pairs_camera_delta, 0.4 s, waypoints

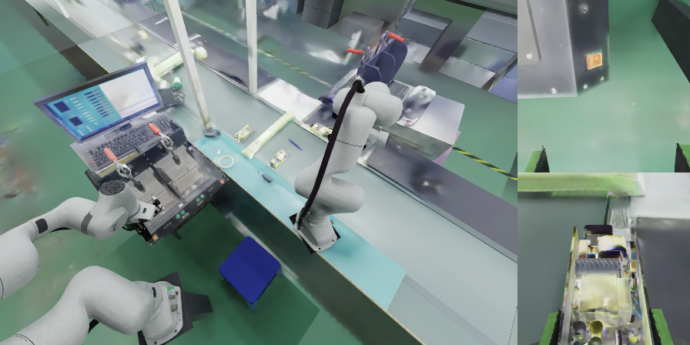R 430 -256 1324, -73 -25 64, 60 -68 42, 61. L -509 265 923, -13 63 76, 73 58 -35, 88. Camera 1035, 0 -53 -85

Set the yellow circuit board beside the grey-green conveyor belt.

R: position x=+57 y=+0 z=+21 rotation rx=+0.1 ry=+1.8 rz=+5.0 grip=-40 | L: grip=-1
